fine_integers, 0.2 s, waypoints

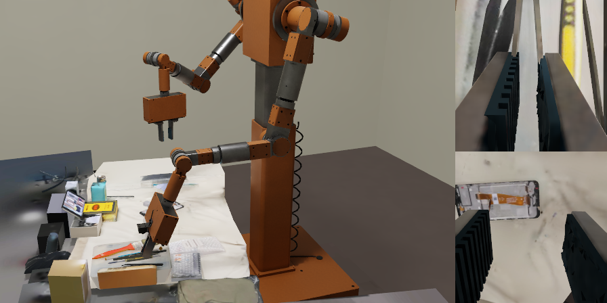R 421 -38 267, 1 0 -100, -94 -33 -1, 31. L 590 466 89, 41 -1 -91, -2 -100 0, 7. Base. Camera 772 1802 887, -29 -89 -34, -95 31 0
42102,-3809,26731,-25540,18111,-143,3101,58991,46560,8851,30644,-233,6653,749,0,0,0

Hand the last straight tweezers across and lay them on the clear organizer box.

42110,-3814,26740,-25524,18134,-144,3144,59059,46576,8739,30636,-236,6690,0,0,0,-2
